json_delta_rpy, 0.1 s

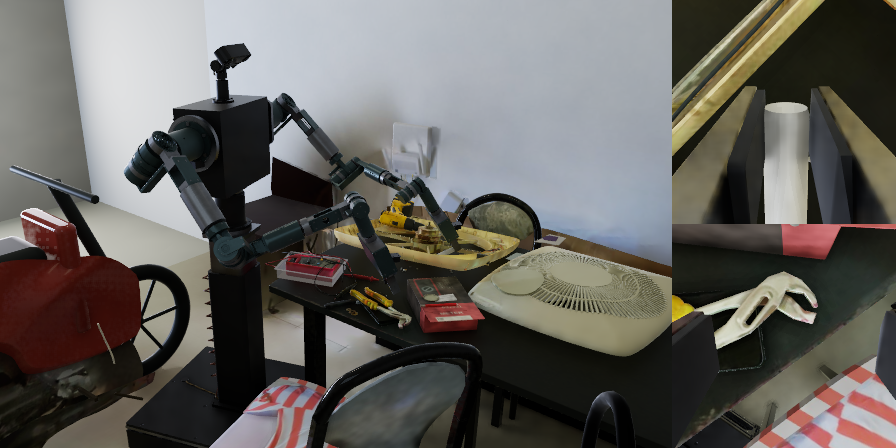R 605 -174 153, 33 23 -91, 56 -83 -1, 59. L 712 322 92, 44 29 -85, 47 -88 -6, 16. Camera 979 -1680 897, -32 88 -34, 94 34 0

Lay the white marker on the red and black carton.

{"right": {"position": {"x": -14.2, "y": -16.7, "z": 6.5}, "rotation": {"roll": -0.5, "pitch": 1.0, "yaw": -1.4}, "grip": 0.73}, "left": {"position": {"x": 14.3, "y": -2.9, "z": 13.1}, "rotation": {"roll": 1.2, "pitch": -1.4, "yaw": -0.4}, "grip": 0.00}}
